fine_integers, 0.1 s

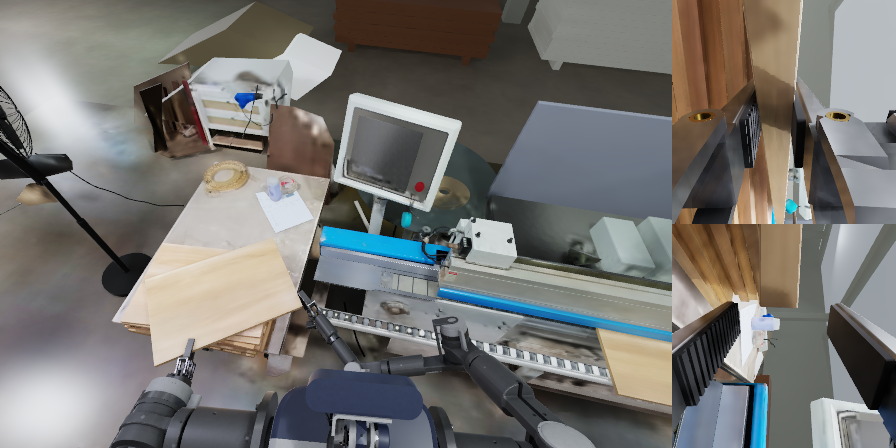R 495 190 152, 74 68 0, -1 0 100, 58. L 286 538 153, 99 10 -1, 1 0 100, 15. Camera -54 42 1288, 63 3 -78, 8 -100 2
49532,18965,15245,7520,17278,17283,5808,28567,53787,15292,11689,12933,12816,1513

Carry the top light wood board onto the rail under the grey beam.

48890,19897,15272,7649,17313,17264,5992,28556,53789,15278,11687,12938,12804,0
